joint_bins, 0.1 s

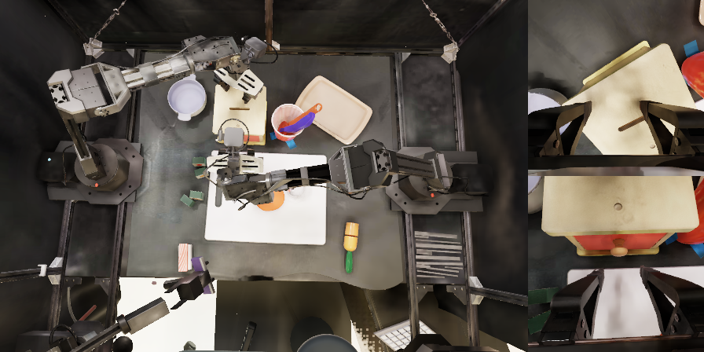R joints 7 46 -32 -40 85 105, 61 70 70, 65 -1 -76, 0 -100 2, 45. L joints 28 20 -7 2 77 -30, 216 80 121, 1 0 -100, -53 -84 -1, 58. Camera -201 -18 1019, 20 1 -98, 3 -100 -1

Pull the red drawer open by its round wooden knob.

128 127 129 128 128 128 196 128 128 128 128 128 128 255
